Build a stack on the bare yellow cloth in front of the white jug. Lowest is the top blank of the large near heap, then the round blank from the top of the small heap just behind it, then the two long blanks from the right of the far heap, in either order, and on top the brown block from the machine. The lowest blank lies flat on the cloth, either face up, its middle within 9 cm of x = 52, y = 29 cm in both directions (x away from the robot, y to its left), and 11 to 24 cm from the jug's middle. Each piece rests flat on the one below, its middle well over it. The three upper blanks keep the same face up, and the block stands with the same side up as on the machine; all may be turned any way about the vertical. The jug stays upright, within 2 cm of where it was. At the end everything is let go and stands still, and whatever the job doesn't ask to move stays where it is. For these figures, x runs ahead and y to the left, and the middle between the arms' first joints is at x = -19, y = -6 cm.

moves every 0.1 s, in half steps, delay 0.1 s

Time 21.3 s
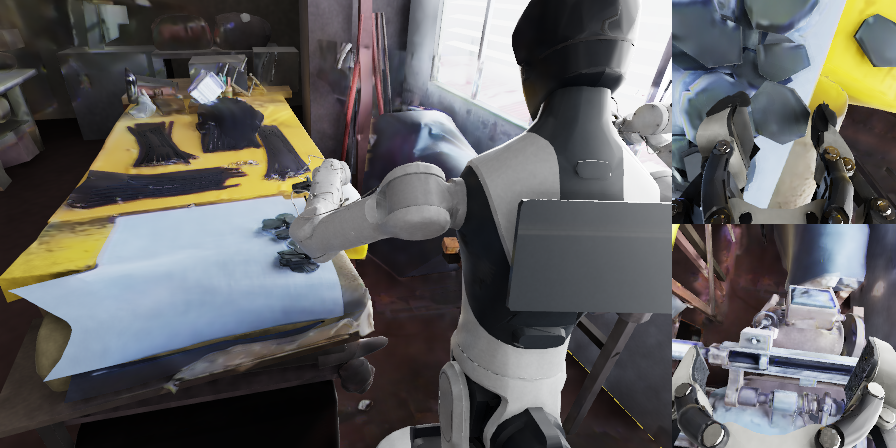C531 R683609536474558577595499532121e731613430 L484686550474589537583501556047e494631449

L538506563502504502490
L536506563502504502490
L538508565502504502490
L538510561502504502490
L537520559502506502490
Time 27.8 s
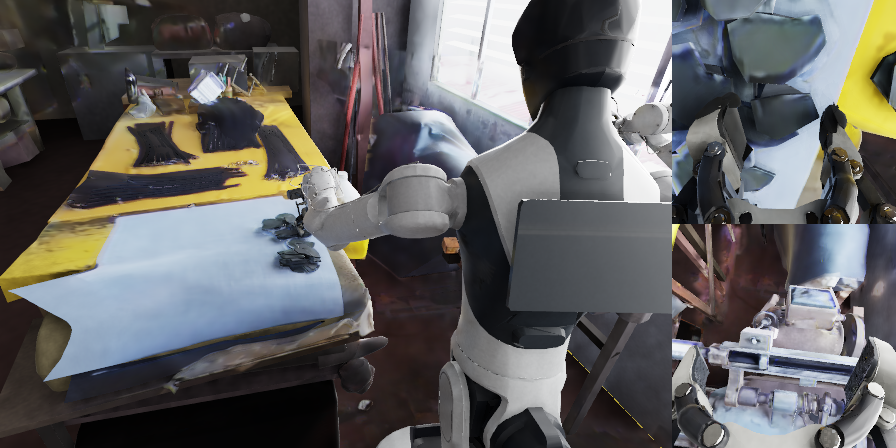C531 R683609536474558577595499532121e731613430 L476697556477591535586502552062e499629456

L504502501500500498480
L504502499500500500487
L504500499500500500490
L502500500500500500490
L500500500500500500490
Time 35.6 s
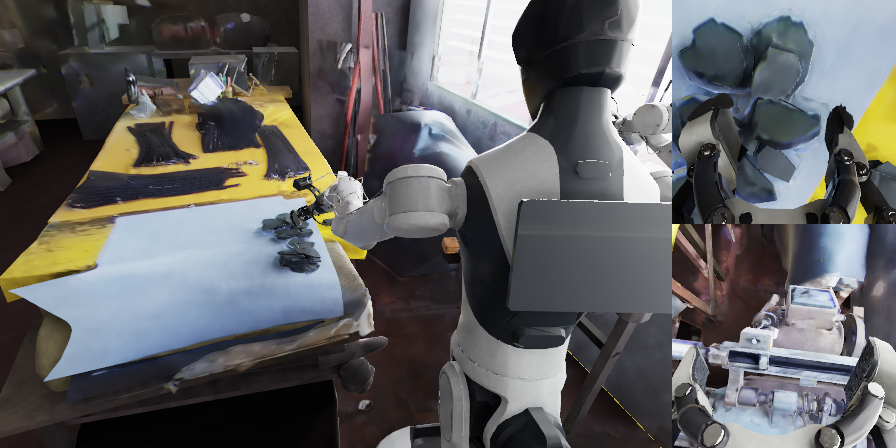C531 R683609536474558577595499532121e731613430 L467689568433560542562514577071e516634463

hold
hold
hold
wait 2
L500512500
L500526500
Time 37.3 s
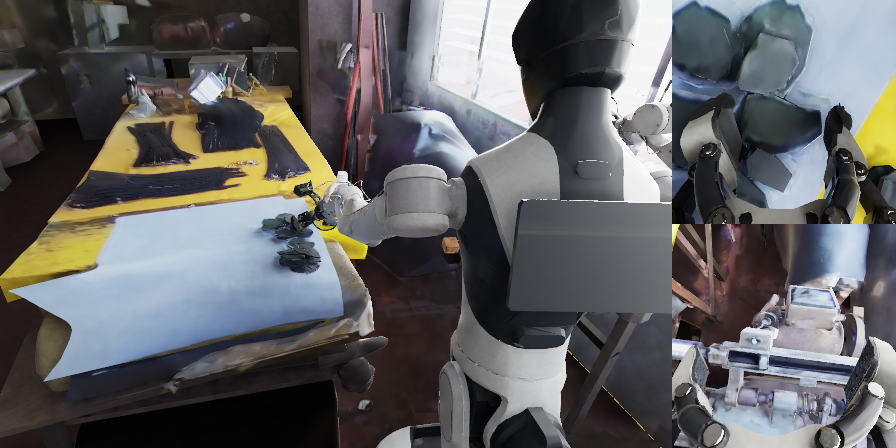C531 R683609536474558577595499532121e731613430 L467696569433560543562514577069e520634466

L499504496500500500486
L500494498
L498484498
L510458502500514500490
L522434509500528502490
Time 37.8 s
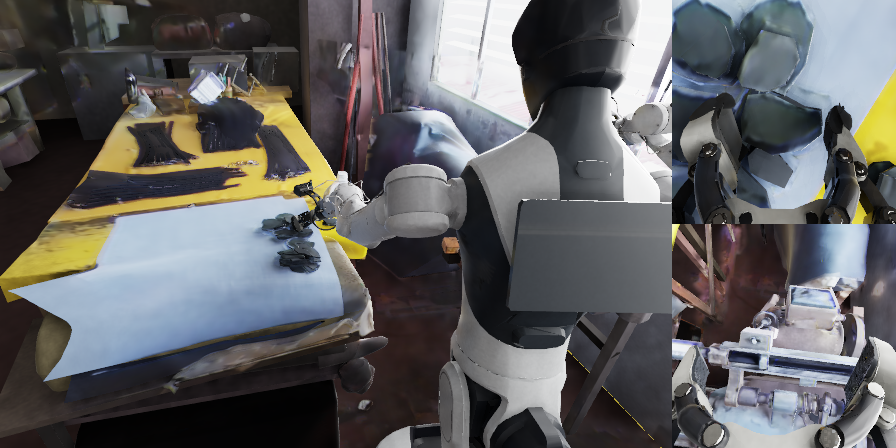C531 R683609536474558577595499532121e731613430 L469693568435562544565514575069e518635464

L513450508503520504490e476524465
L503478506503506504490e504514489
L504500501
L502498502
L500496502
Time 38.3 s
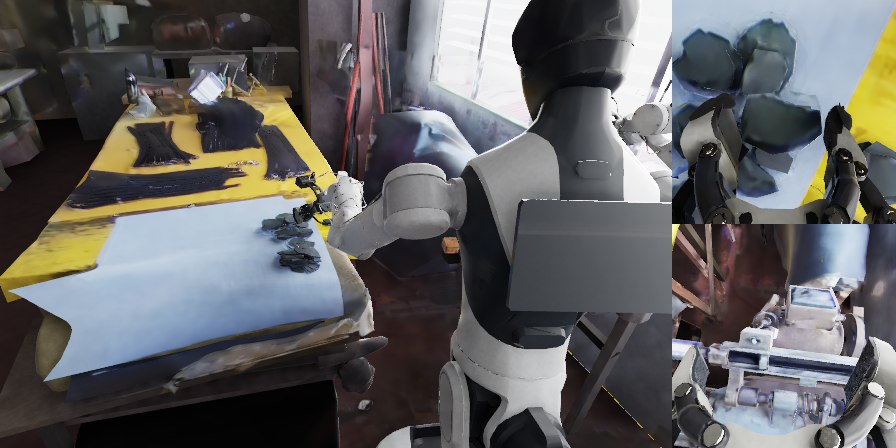C531 R683609536474558577595499532121e731613430 L470687569438561550571515569069e514639458

L500494502
L500496502
hold
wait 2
L519496507500516500490
L538492512500532500490
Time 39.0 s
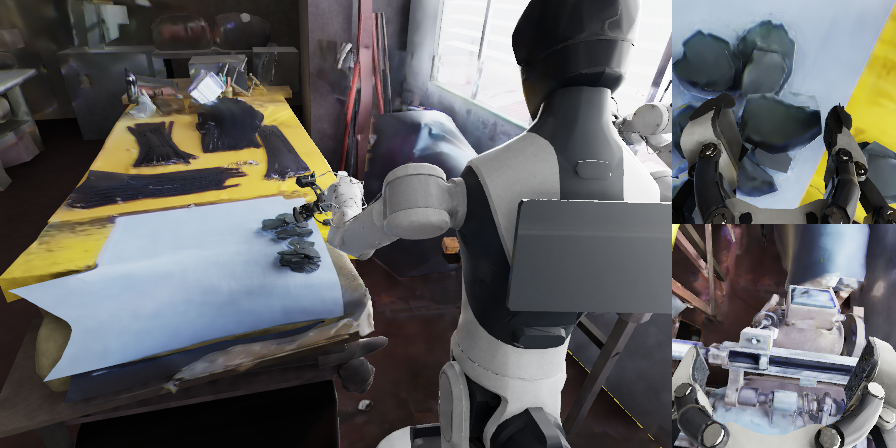C531 R683609536474558577595499532121e731613430 L472687570441560553574514566069e513639457

L542492510500538500490
L542496510500538500490
L542496510500538500490
L544496509500538500490
L542496510500538502490
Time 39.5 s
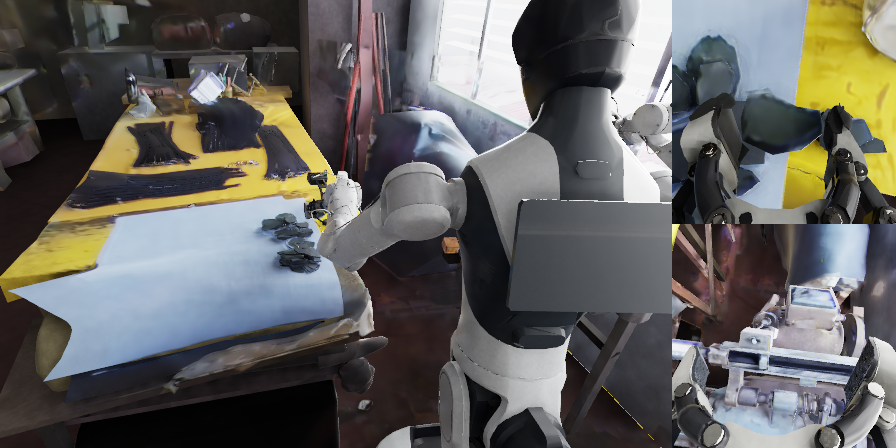C531 R683609536474558577595499532121e731613430 L484685573463561570592514536069e507641450

L544498511500538502490
L542502512500536500490
L542504510500536500490
L538516508500536500490
L534524509500538500490
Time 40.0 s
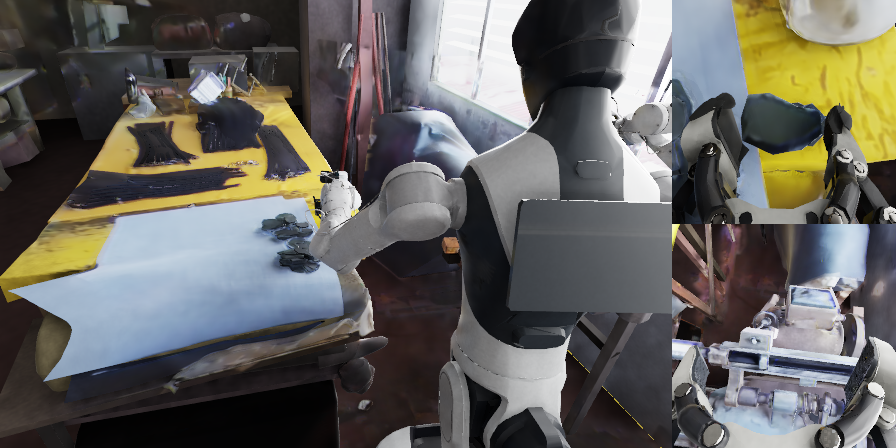C531 R683609536474558577595499532121e731613430 L496686576490560579599514502069e504641448

L519534505498522500490
L507538503500506500490
L508530501
L506518499
L502506502500502500514
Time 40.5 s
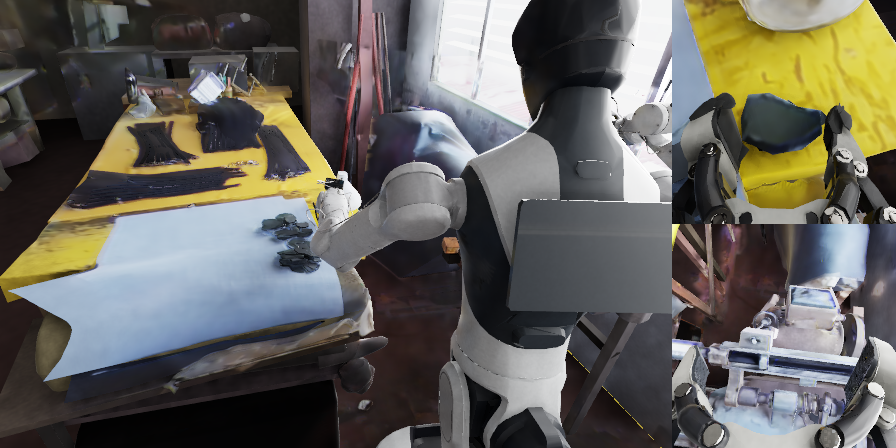C531 R683609536474558577595499532121e731613430 L499693577498560580599514492069e504640449

L502502502500502500512
L502500502500500500509
hold
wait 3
L500488500
L500476500
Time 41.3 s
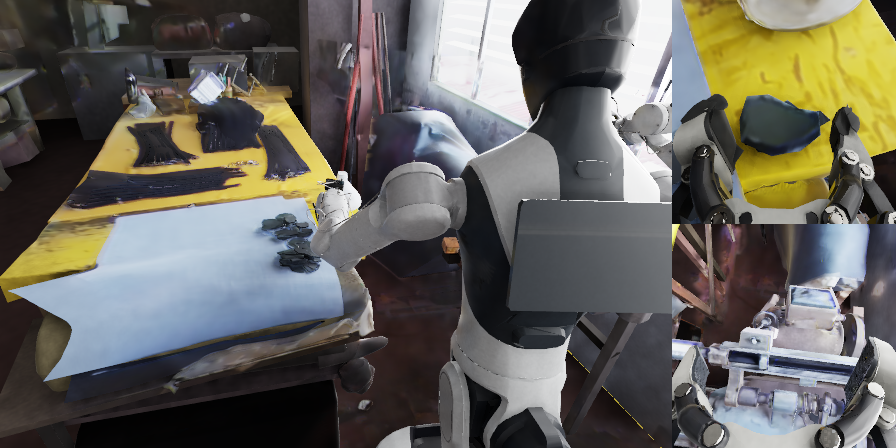C531 R683609536474558577595499532121e731613430 L499693577498560580599514492080e503640449

L509454491496514503500
L515440477493526505500
L506456485497516505500
L499484496
L500502498
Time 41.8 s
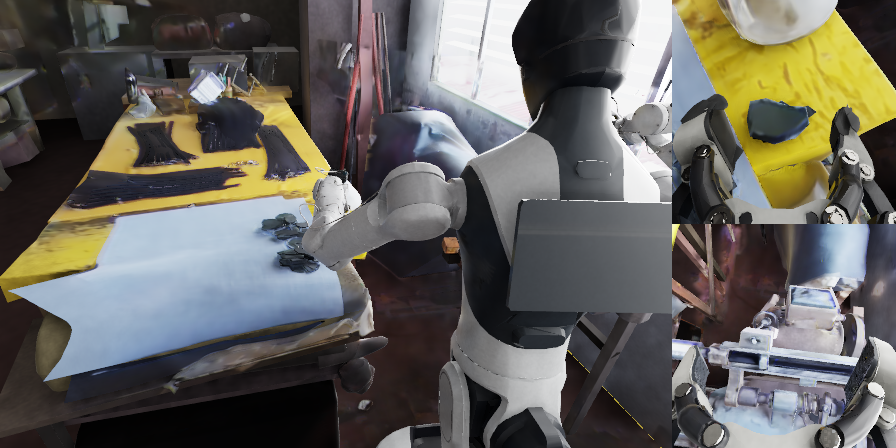C531 R683609536474558577595499532121e731613430 L502684574506563578597516480080e499638447

L498502498
hold
L498504498
L500502498
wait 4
L521478477496510501475
L541458453492522503475
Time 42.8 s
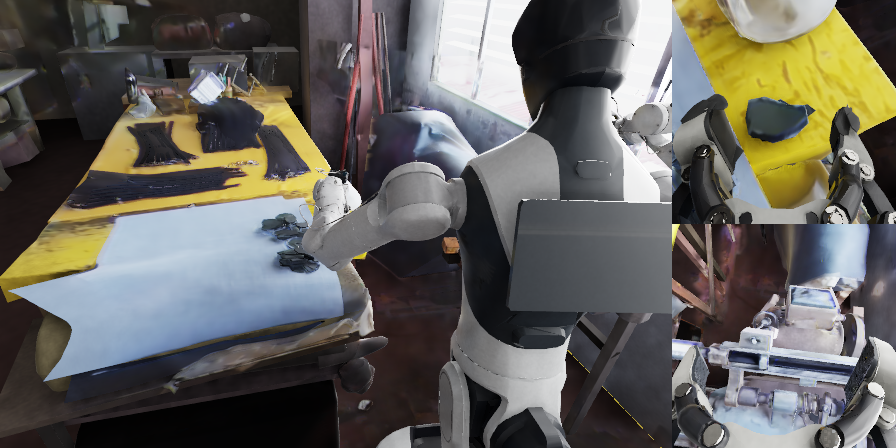C531 R683609536474558577595499532121e731613430 L504683572508564576596515478071e497637445

L554438441495528505484
L560434432493530505500
L559436434493530505500
L554440441495528505500
L547448448495524505500
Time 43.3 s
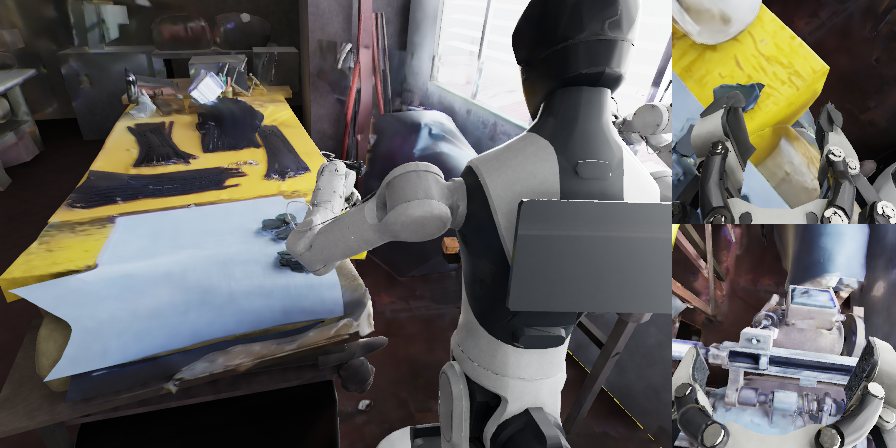C531 R683609536474558577595499532121e731613430 L518668556524570567587516453055e490634438

L541456453497522505500
L540460455497520505500
L539464453494518503500
L541466453496520503500
L541468453497520505500
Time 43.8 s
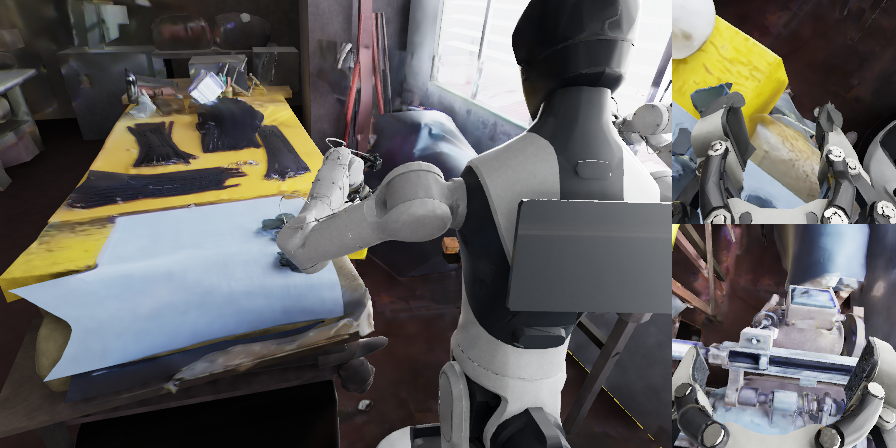C531 R683609536474558577595499532121e731613430 L529659544533574558577515437055e485630435

L541472453495520505500
L543472453494520503500
L543474453496520503500
L545476451497520505500
L545480449497520505500e479468497
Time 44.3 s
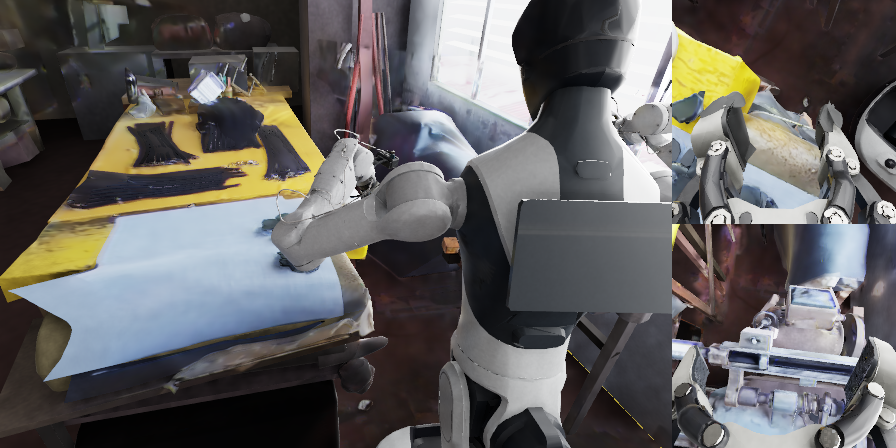C531 R683609536474558577595499532121e731613430 L540653531540578548564513424055e483627434

L545482451496520503500e478462499
L543486451495518505500
L545488451495518505500
L547490448496520503500
L547492448496520503500e489470506
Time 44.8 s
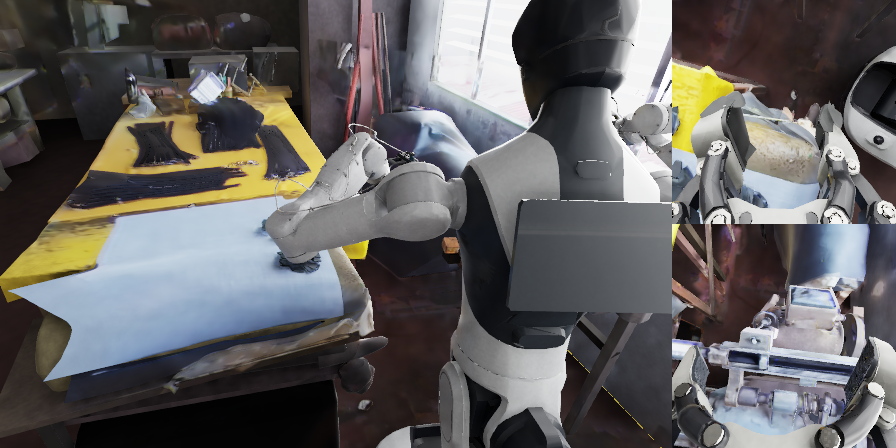C531 R683609536474558577595499532121e731613430 L552650517546581537550510414055e480621434

L547492448495520505500e487464508
L545492451497520505500
L547492448496520503500
L546494446494520503500
L551494448496520503500e499478520
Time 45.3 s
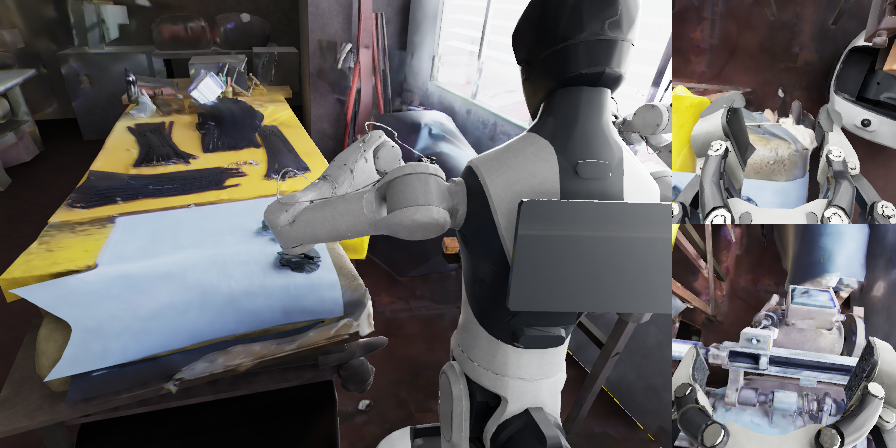C531 R683609536474558577595499532121e731613430 L563649503548584524534507406055e479617437

L551494450496520503500e497472523
L545496449497520505500
L545498449496520503500
L547500448494520501500
L542502457496516503500e506480527
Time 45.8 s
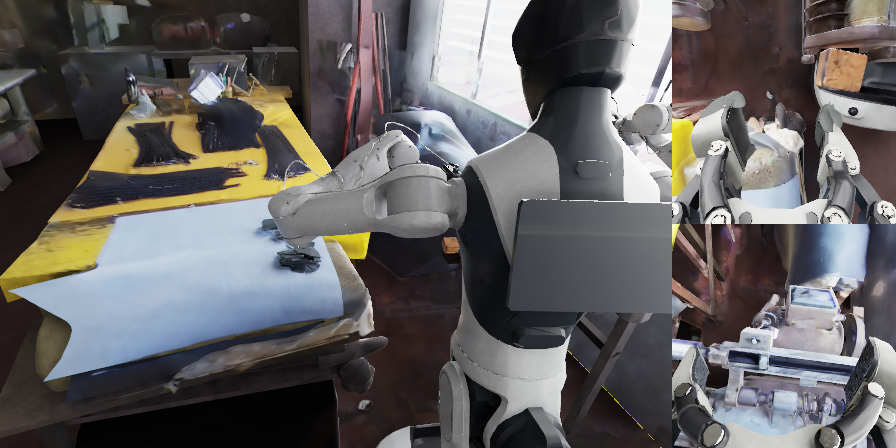C531 R683609536474558577595499532121e731613430 L575649490549586511517503402055e481615442

L534502469498512502500e500468524
L521504477498508502500
L517506479498506500500
L519506481
L518504483500504500500e500478510
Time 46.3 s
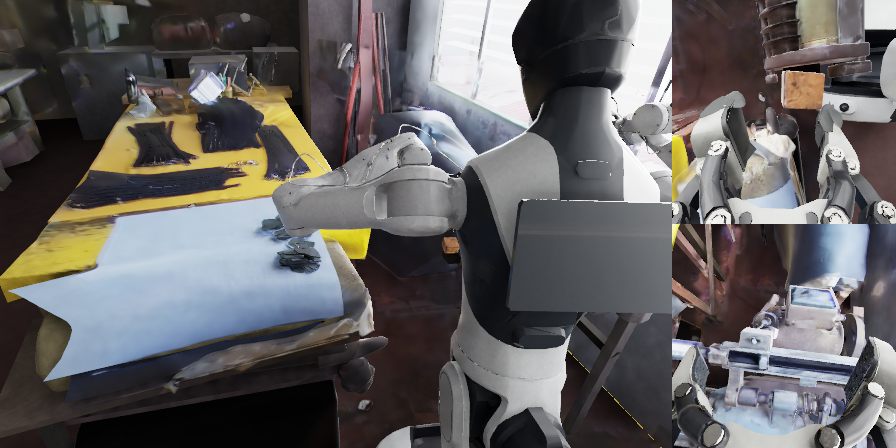C531 R683609536474558577595499532121e731613430 L581650484549587506511501401055e482612447

L514504486e496472511
L507502493
L507504493
L509504493
L511504490e499486506
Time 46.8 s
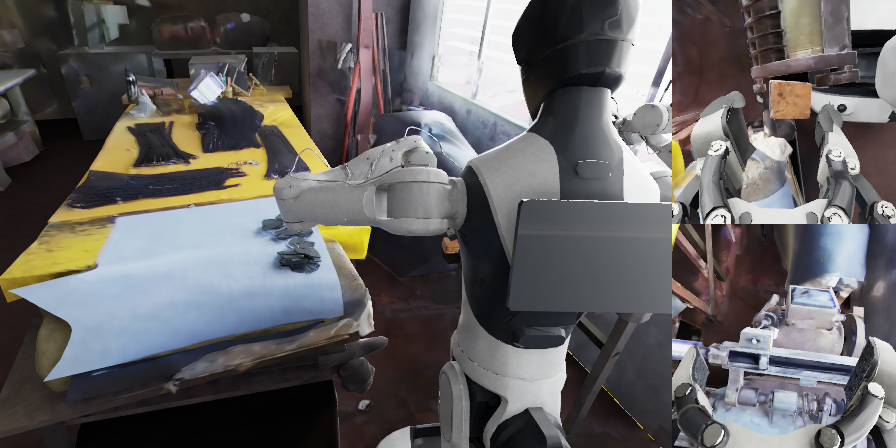C531 R683609536474558577595499532121e731613430 L583651481549587506510501400055e482609448

L509504493e497480507
hold
hold
hold
hold
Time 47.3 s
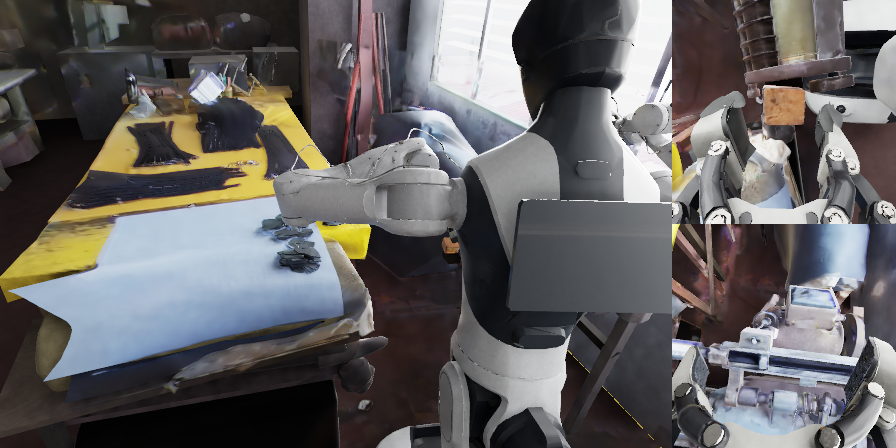C531 R683609536474558577595499532121e731613430 L584652480549587505509501400055e482608449

L503518504500508500495
L503536506500516500495
L502544502498510500500
L502542498
L503526495
L501514496
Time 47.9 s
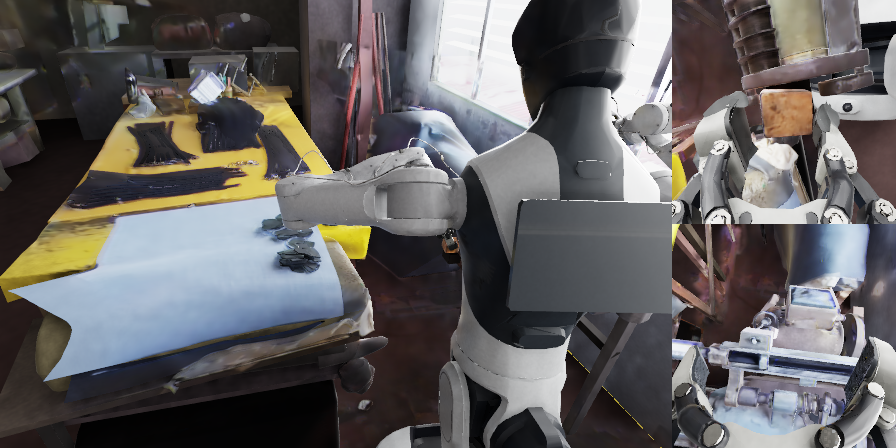C531 R683609536474558577595499532121e731613430 L584660480549587502503501400051e482610448

L502504500500502500475
L502504500500500500475
L502502500500500500483
L502502498500500500483e498492502
L500502498500500500483e498492502
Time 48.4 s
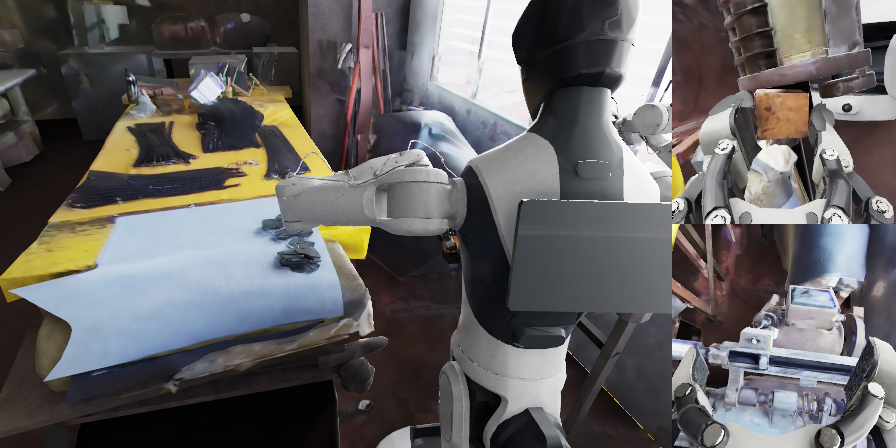C531 R683609536474558577595499532121e731613430 L584660481549587503503501400044e482610448

L500492498
L502482498
L497458505500488500490
L494438511502474500490
L494458511504482499490
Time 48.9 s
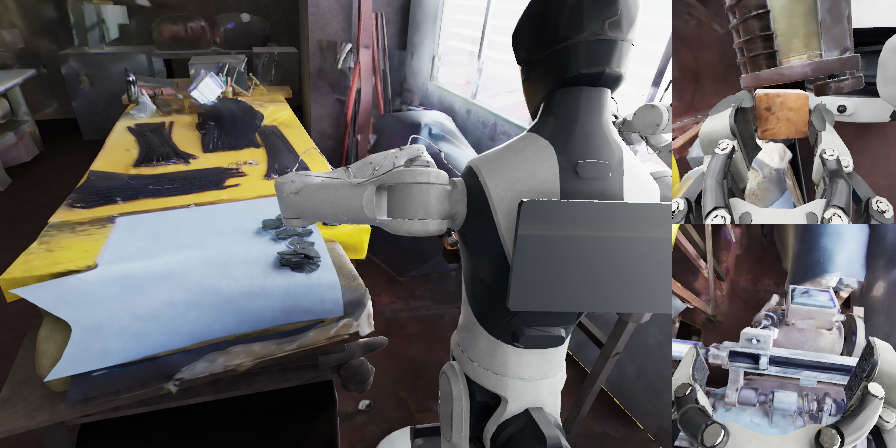C531 R683609536474558577595499532121e731613430 L584653481549587506513500401044e481608448

L499484504
hold
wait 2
L481496521500492500490
L462494540500484500490
L450496556500478500490
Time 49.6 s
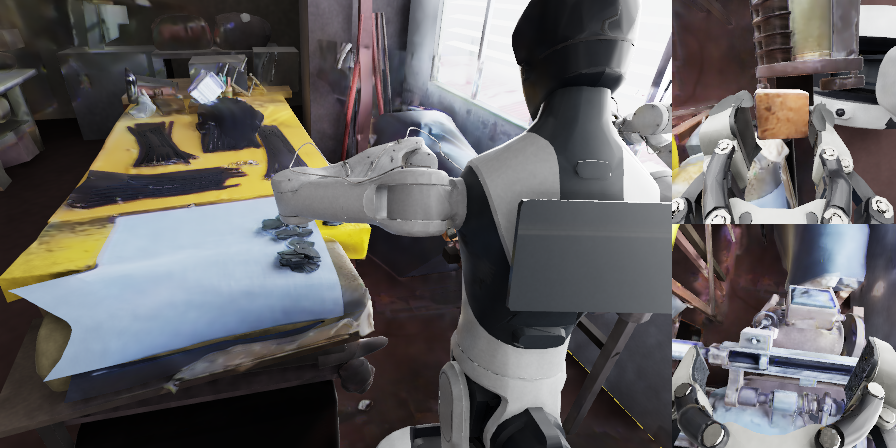C531 R683609536474558577595499532121e731613430 L580651485548587510520501402044e480606446

L452500554500480500490
L452508554500480500490
L451512552500480500490
L449516552500478500490
L451518552500478500490
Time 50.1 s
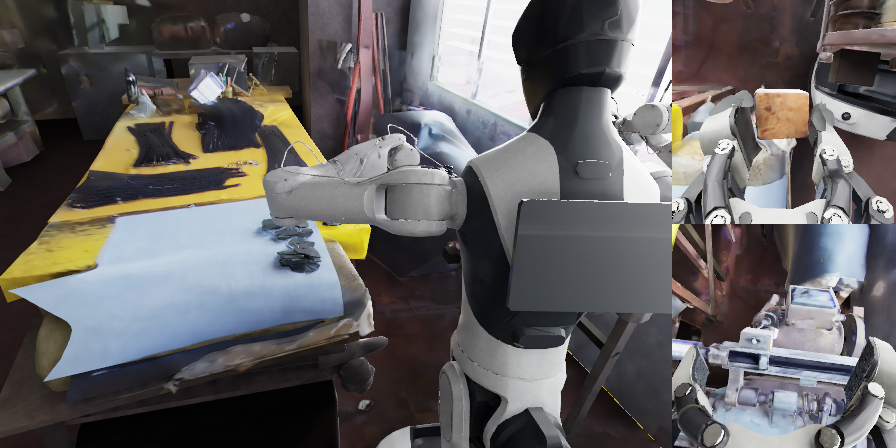C531 R683609536474558577595499532121e731613430 L568653498546587519537501407044e476603441

L451522550500478500490
L451522550500480500490
L451522550498480502490
L451522550498478502490
L453522550500478500490
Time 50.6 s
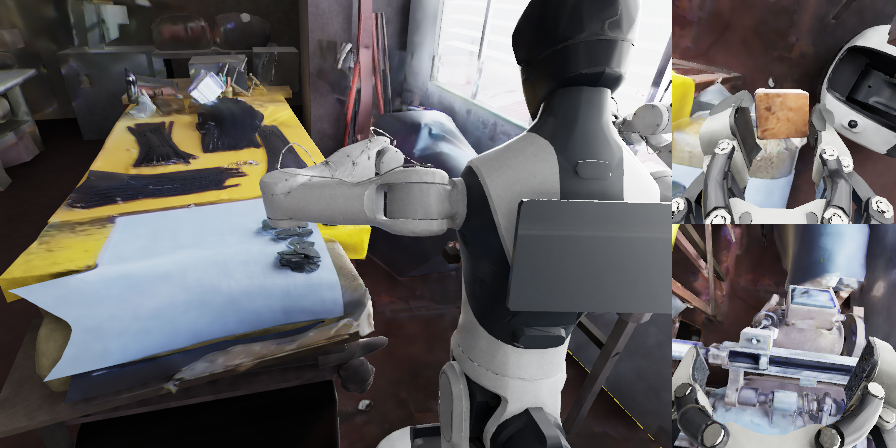C531 R683609536474558577595499532121e731613430 L556657511541587527554501416044e475603439

L453522550500480500490
L449522550500480500490
L451522550500480500490
L455524549500480500490
L455524549500480500490
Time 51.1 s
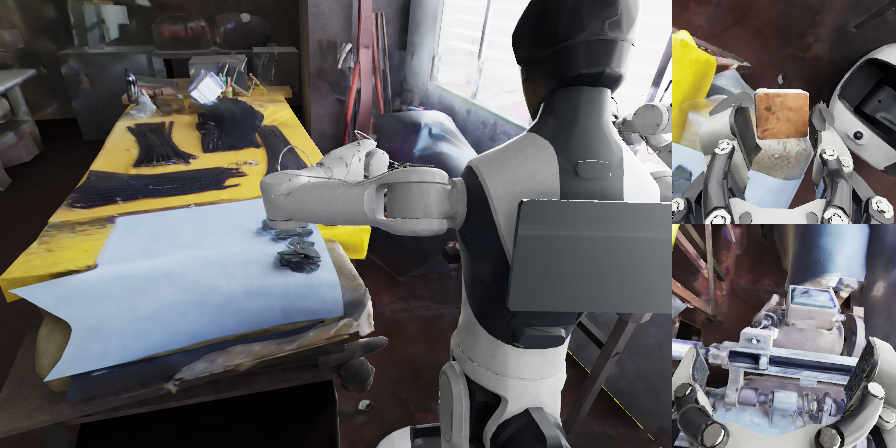C531 R683609536474558577595499532121e731613430 L544663524535587534568501426044e476605439

L453522550498480500490
L453522550498478500490
L453522550500478500490
L455522549502480500490
L455522549500480500490
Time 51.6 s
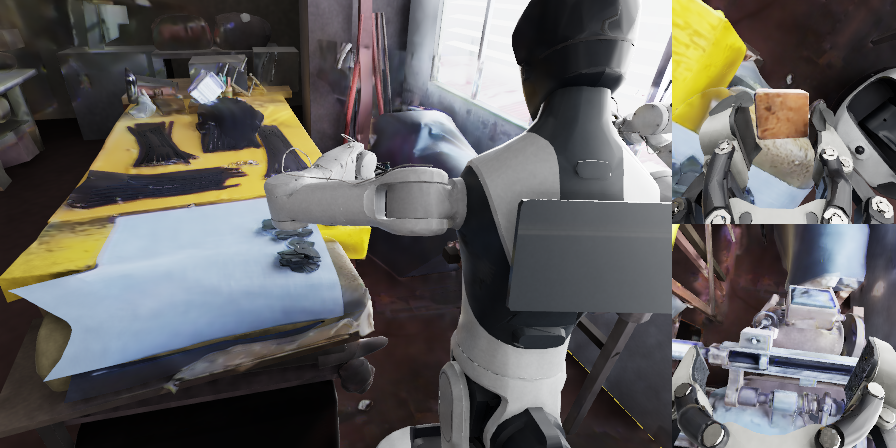C531 R683609536474558577595499532121e731613430 L532668536529587540580501440044e478607443

L455522549500480500490
L453522550500480500490
L453520550500480500490
L453520552500480500490
L453520552500480500490
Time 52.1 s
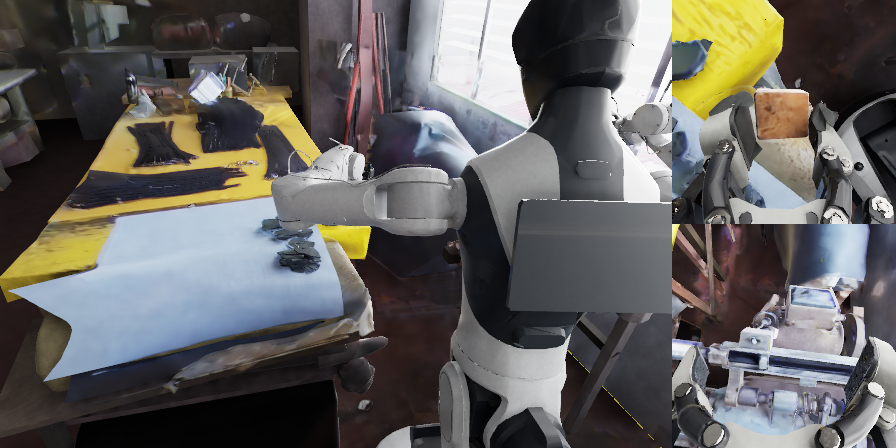C531 R683609536474558577595499532121e731613430 L520673549521587544590501456044e482610448

L453520552500480500490e524522527
L453518552500480500490e527520528
L457520549500480498490
L453520550500480500490
L453520552500484500490
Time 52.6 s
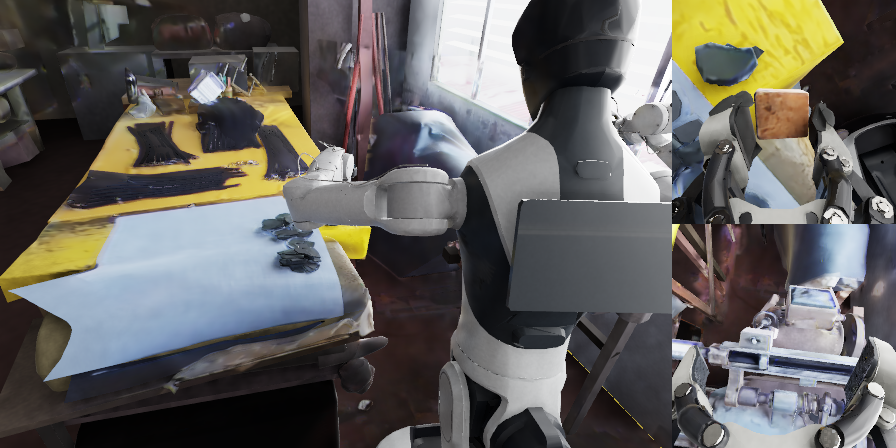C531 R683609536474558577595499532121e731613430 L508678561513587547596501472044e488613455

L455522551500488500490
L459532547500494500490
L460538543
L470542529
L481542519
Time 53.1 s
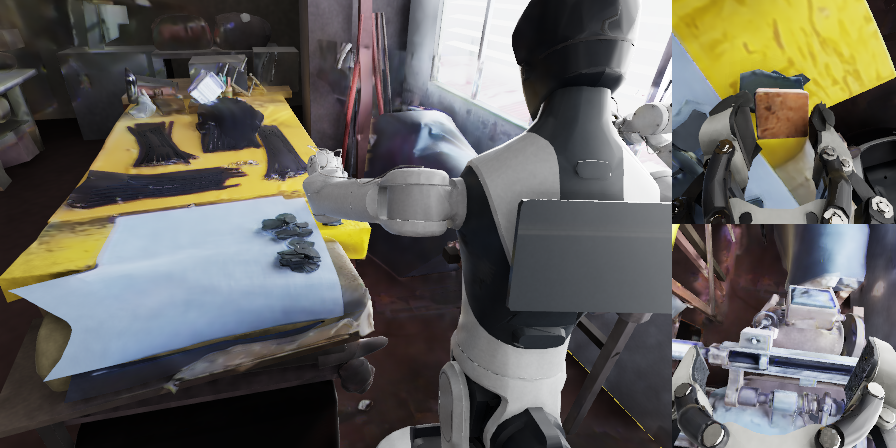C531 R683609536474558577595499532121e731613430 L499686572511587548597500477044e499614465

L493530507
L496516503
L498504502500500502514
L502502502500500502512
L502498502502500500508
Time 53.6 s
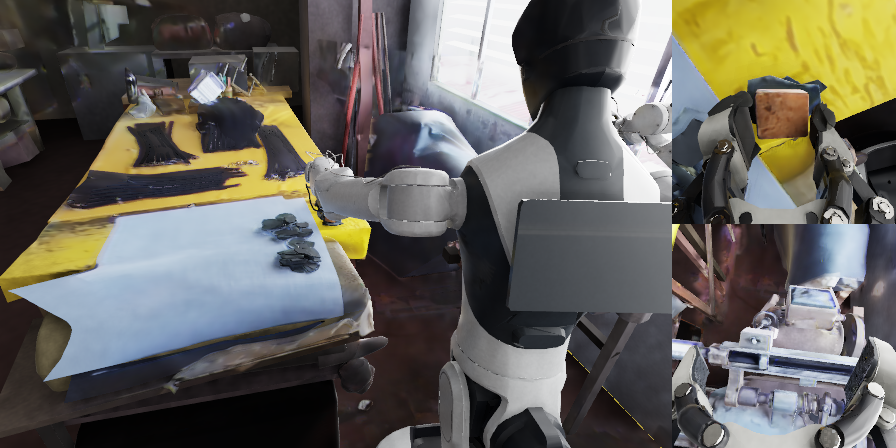C531 R683609536474558577595499532121e731613430 L498691573510587548597501477053e504615469

hold
hold
hold
L500486500500500500524
L500472500500500500524
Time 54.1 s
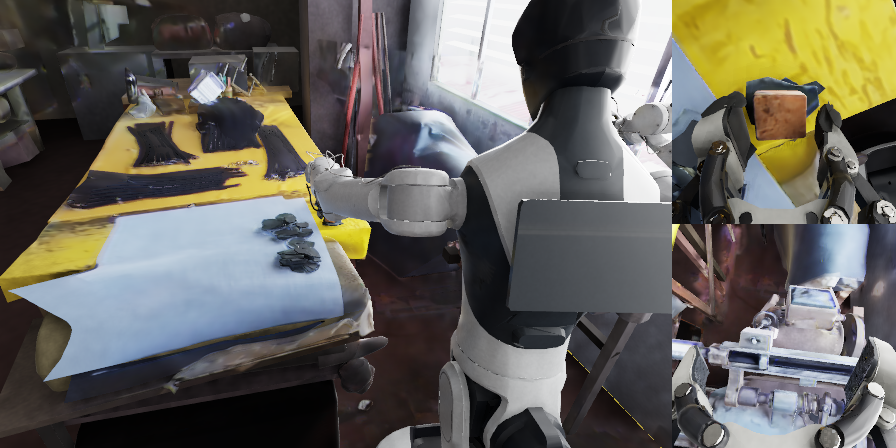C531 R683609536474558577595499532121e731613430 L498690573510587548597501477062e502614467

L497444494500500500540
L496422486500500500540
L493414479502502500534
L494418473502502500516
L495452481502500502505
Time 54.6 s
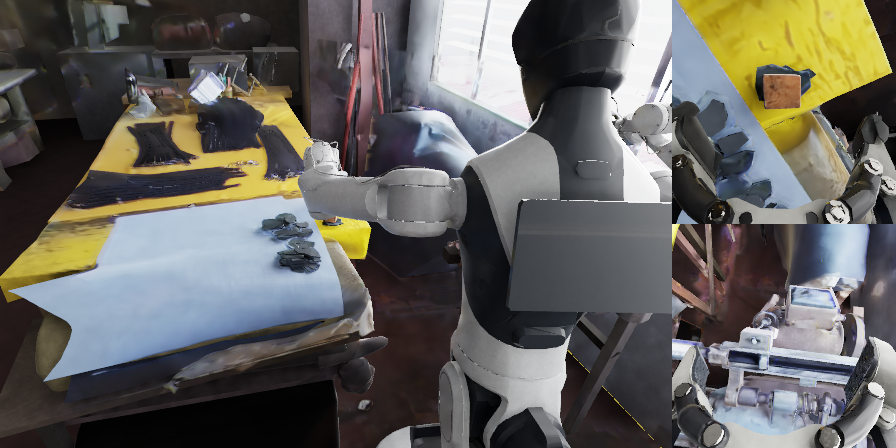C531 R683609536474558577595499532121e731613430 L497674568510587547597500478119e494611462

L501482496
L504500499
hold
hold
hold
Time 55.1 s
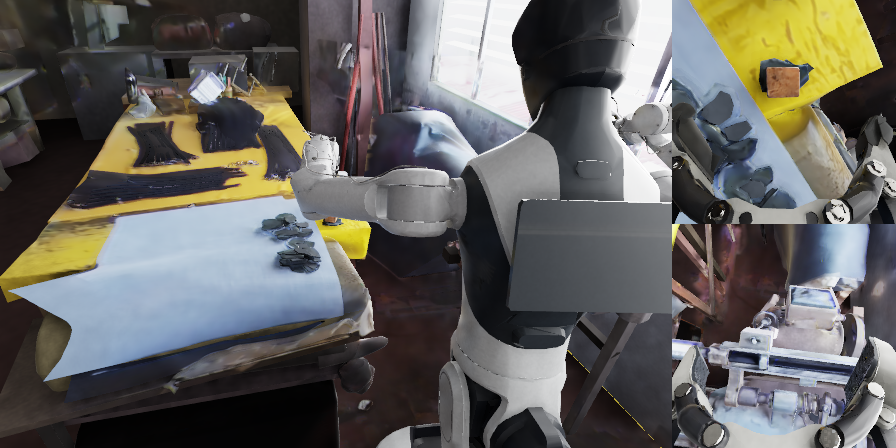C531 R683609536474558577595499532121e731613430 L496671568510587548598501478120e490610460

hold
hold
hold
hold
hold
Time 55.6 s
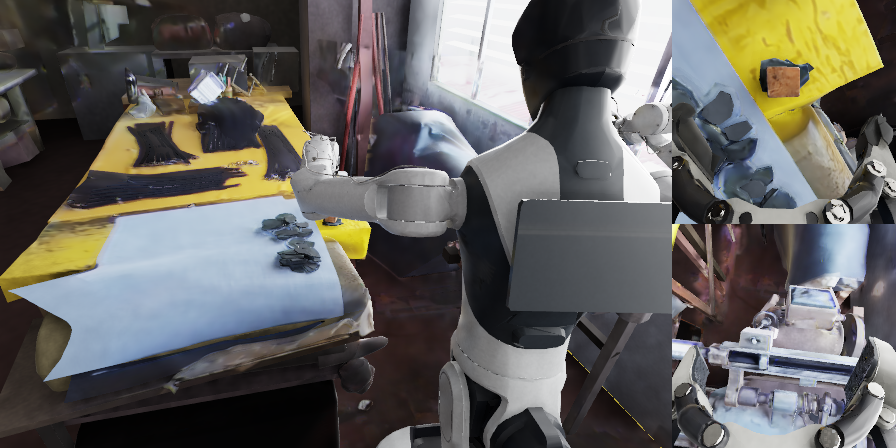C531 R683609536474558577595499532121e731613430 L496671568510587548598501478120e490610460

hold
hold
hold
hold
hold
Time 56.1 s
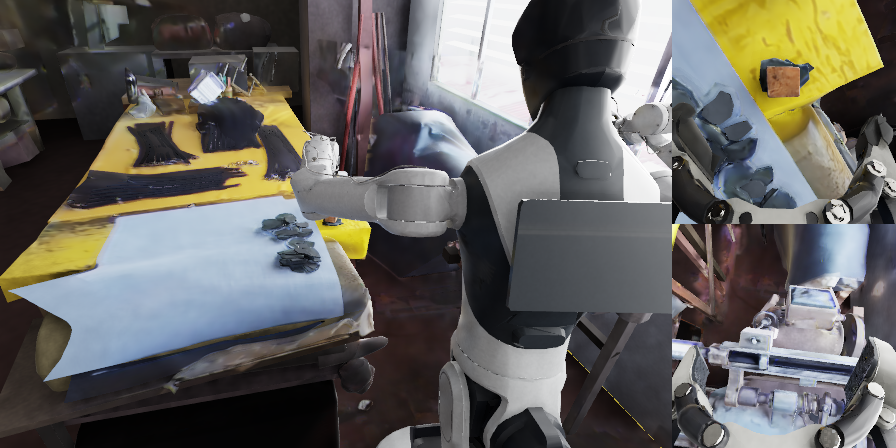C531 R683609536474558577595499532121e731613430 L496671568510587548598501478120e490610460

done
